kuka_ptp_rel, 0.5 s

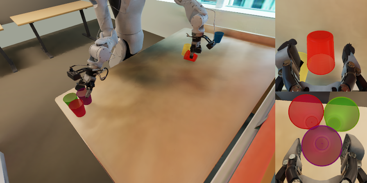R joints -71 -87 131 -94 -107 42 62, 310 -639 91, 6 -71 -70, -99 -10 1, 80. L joints 20 -70 -12 -56 8 40 -67, 506 166 51, 5 0 -100, 12 -99 1, 84. Camera 985 -779 616, -59 46 -67, 67 74 -8

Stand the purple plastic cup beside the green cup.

R: PTP_REL {A1 2.09, A2 -2.23, A3 3.37, A4 2.16, A5 -0.26, A6 -2.83, A7 -4.05}
R: GRIP(71.6)
L: PTP_REL {A1 1.49, A2 -2.94, A3 0.95, A4 5.91, A5 -1.13, A6 -2.98, A7 3.28}
L: GRIP(84.7)
